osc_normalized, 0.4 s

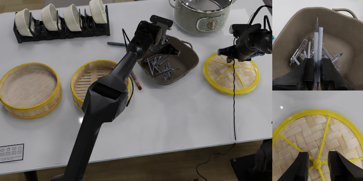R 431 -354 74, 44 -6 -90, -15 -99 -1, 24. L 482 -77 122, 43 -33 -84, -62 -78 -2, 7. Camera -298 165 966, 59 -12 -80, -18 -98 1

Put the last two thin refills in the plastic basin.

[0.000, 0.000, 0.000, 0.000, 0.000, 0.000, 0.47, -0.003, 0.004, -0.208, 0.034, 0.040, 0.000, 1.00]
